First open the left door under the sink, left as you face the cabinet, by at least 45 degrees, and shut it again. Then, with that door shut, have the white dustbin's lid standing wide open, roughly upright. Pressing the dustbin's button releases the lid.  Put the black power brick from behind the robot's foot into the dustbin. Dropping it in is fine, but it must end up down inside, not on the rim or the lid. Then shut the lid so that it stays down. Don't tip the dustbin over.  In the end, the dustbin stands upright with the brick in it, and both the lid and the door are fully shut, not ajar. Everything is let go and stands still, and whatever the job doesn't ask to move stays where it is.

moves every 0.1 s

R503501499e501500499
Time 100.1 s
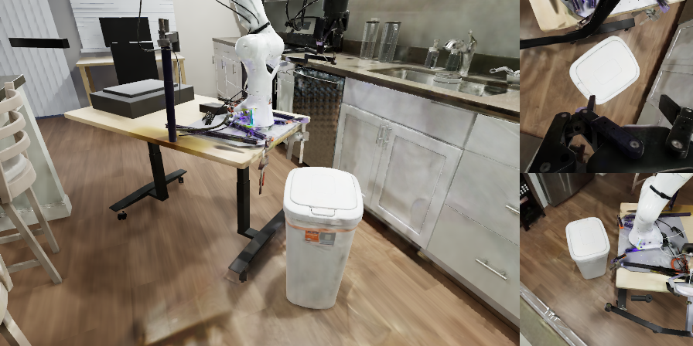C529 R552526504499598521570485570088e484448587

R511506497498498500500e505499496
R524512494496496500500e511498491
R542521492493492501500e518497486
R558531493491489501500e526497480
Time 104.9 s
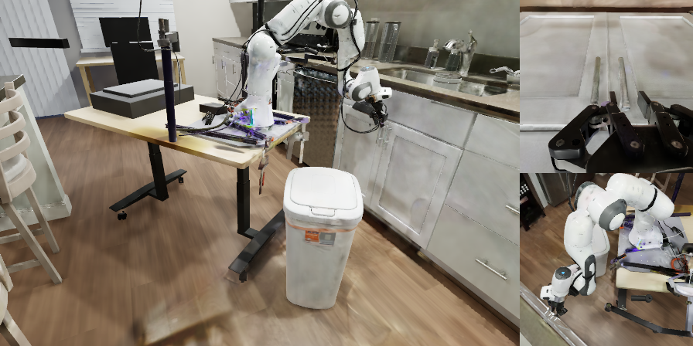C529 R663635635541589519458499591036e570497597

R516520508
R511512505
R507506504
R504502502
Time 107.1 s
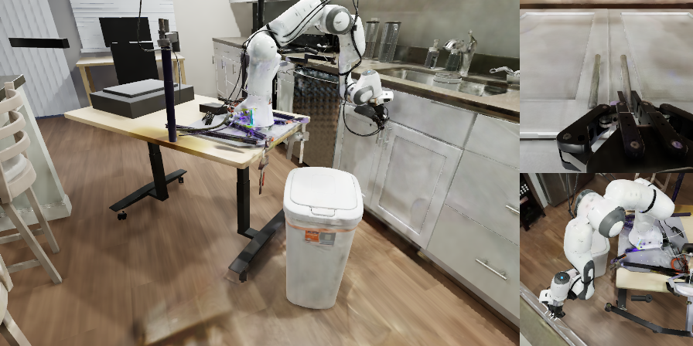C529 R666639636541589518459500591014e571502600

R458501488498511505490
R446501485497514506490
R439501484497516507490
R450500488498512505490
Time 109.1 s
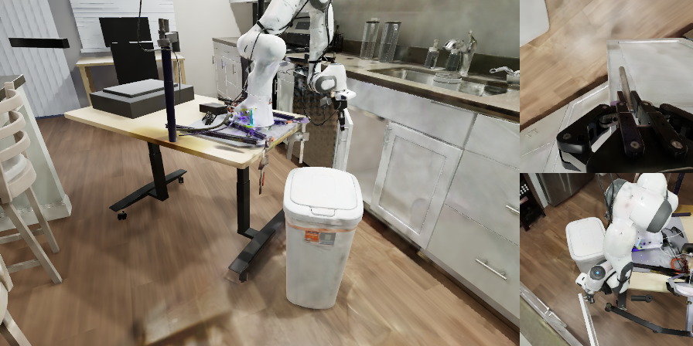C529 R609639632521598497517500599014e548481624

R456499512500510505490
R455499514501511505490
R451499516501512506490
R461499513501509505490
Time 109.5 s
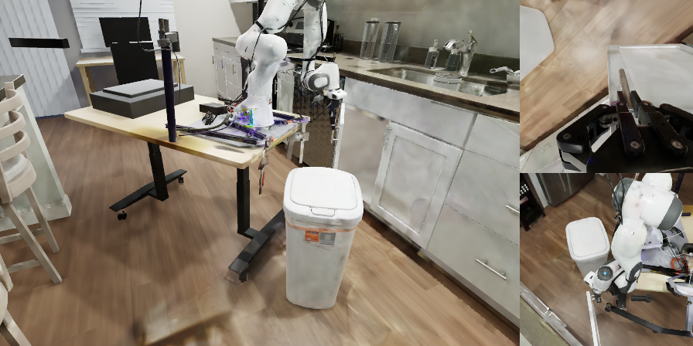C529 R597639635516599496528500596014e542478628

R463499515501509504490
R466499515501509503490
R467499515501509503490
R469499514501508503490
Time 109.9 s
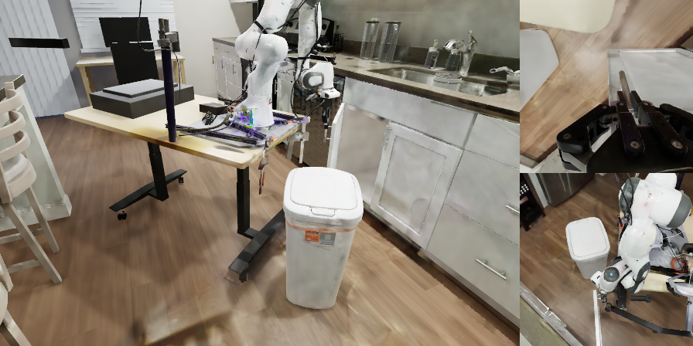C529 R588639639512599495536500593014e538477630

R473499513501507502490
R479499510501505502490
R483499508501504501490
R486499507501504501490
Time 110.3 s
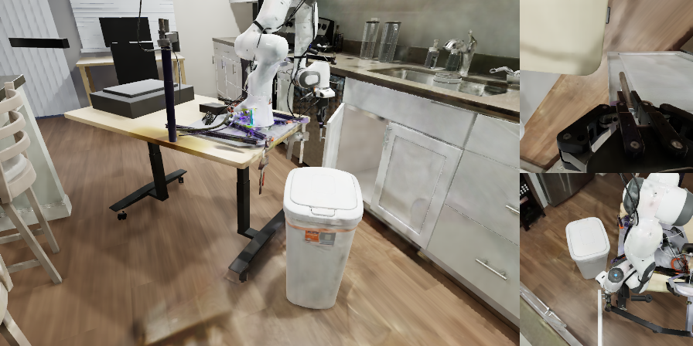C529 R583639642509599495541500591014e535476632

R487499506500503500490
R488499506500503500490
R488499506500503500490
R489499506500503499490
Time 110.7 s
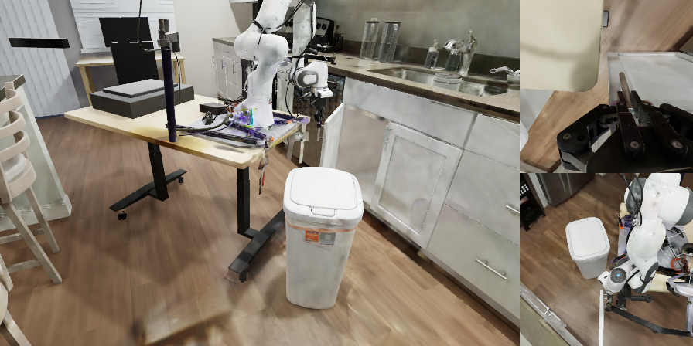C529 R580639643509600495544500590014e534475632

R492499504500502499516
R494499502500501499516
R497499501500500499516
R500498499500501499508
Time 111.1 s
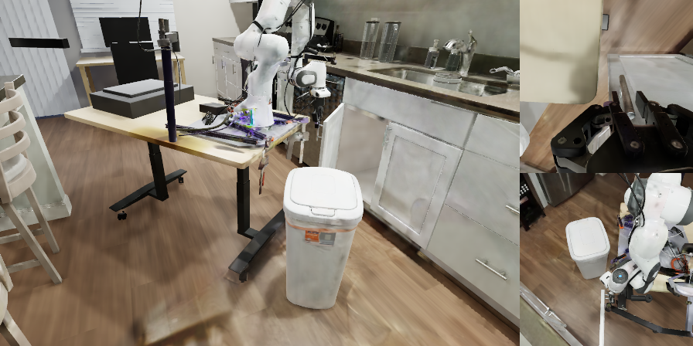C529 R578640644508600495545501589030e533475633

R502497498
R503497499
R503497499
R503497499
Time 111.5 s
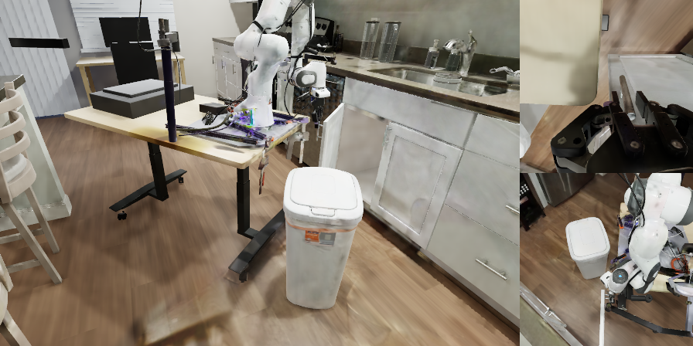C529 R578640644508600495546501589030e533475633

R503497499
R503497499
R502497499
R502497499
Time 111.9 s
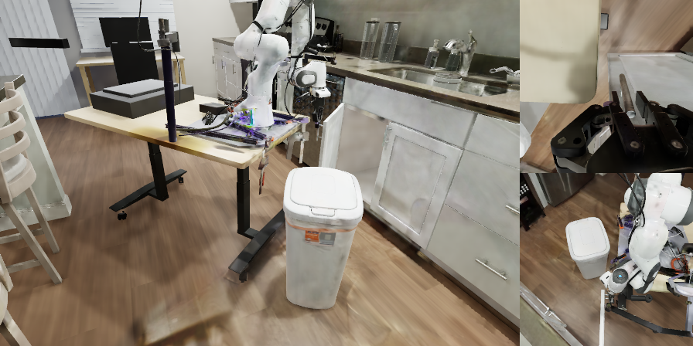C529 R578640644508600495546500589030e533475633

R500497499
R500498499
R499498500
hold
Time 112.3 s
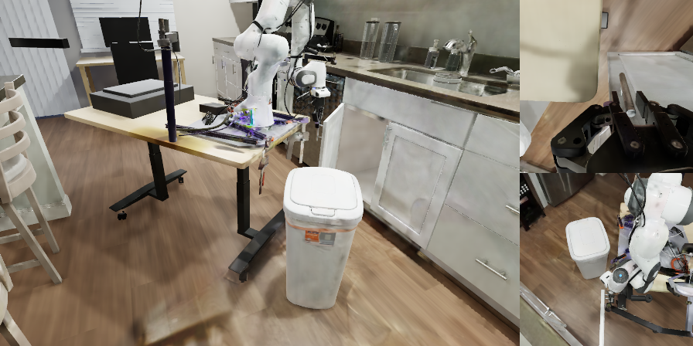C529 R578639644509599495546500589030e532475633

hold
hold
hold
R502500499
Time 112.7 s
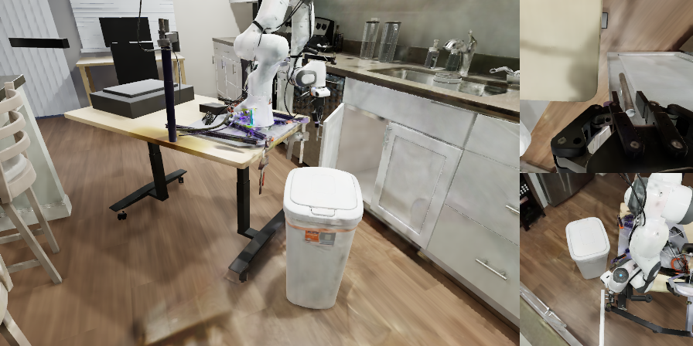C529 R578639644509599495546500589030e532475633

R504501498
R507501496
R510501495
R516501492500498500500
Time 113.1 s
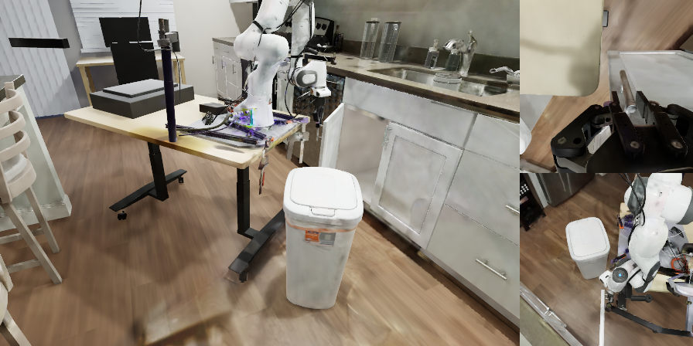C529 R580639643510599495546500589030e533475633

R522501490500496500500
R533502486500491500500
R542502483500488499500
R536503486500489499500
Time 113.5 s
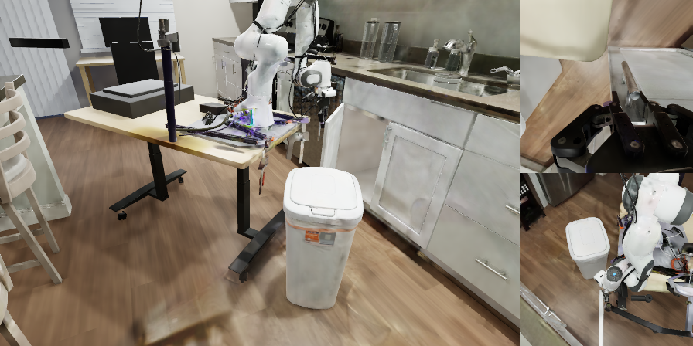C529 R587638639511599495540500592030e536475630

R541504486499488497500
R544505487499487496500
R549507487498485495500
R540509489498488496500
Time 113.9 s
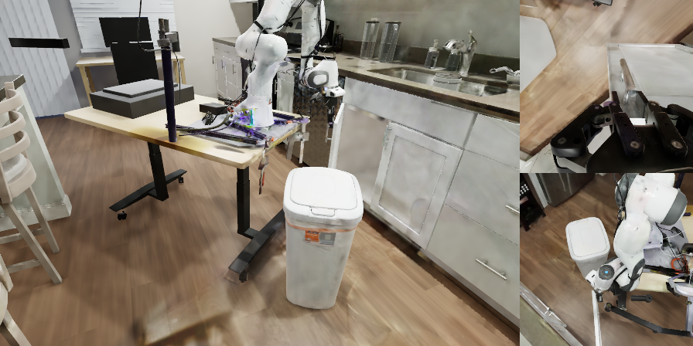C529 R597636635515599496530499596030e541475626

R543510489498488496500
R546511490498486495500
R552511490498484494500
R543512491498488496500
